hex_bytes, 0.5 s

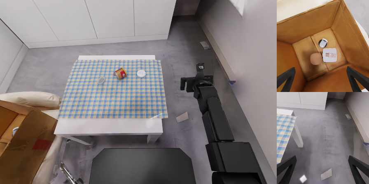R 285 527 387, 7 54 84, 99 -14 0, 99. L -562 407 75, -42 87 28, 57 0 82, 99. Base. Camera 647, 0 87 50, 100 0 0

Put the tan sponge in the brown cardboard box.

8008008008008008000007E57F87E57F5802800000800800800
